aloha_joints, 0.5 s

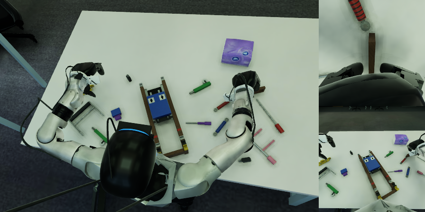R joints -78 -55 112 43 1 6 -11, 428 -294 35, 10 -25 -96, 92 39 0, 28, tips -29 69 128, -29 104 123, -56 44 53. L joints -54 91 -48 -6 -8 30 -27, 324 276 143, -1 -29 -96, 100 -2 0, 87, tips 33 32 121, 36 135 123, 53 40 49. Camera -98 -164 902, 42 21 -88, 20 -97 -14
[-0.941, 1.580, -0.834, -0.107, -0.138, 0.530, -0.465, 0.92, 0.033, 0.032, 0.121, 0.036, 0.135, 0.123, 0.053, 0.040, 0.049, -1.357, -0.953, 1.951, 0.755, 0.020, 0.108, -0.201, 0.29, -0.029, 0.069, 0.128, -0.029, 0.104, 0.123, -0.056, 0.044, 0.053]

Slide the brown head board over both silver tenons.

[-0.941, 1.580, -0.834, -0.107, -0.138, 0.530, -0.465, 0.97, 0.033, 0.033, 0.121, 0.036, 0.135, 0.123, 0.053, 0.040, 0.049, -1.311, -0.921, 1.940, 0.823, 0.038, 0.083, -0.225, 0.26, -0.029, 0.068, 0.128, -0.029, 0.105, 0.123, -0.056, 0.044, 0.053]
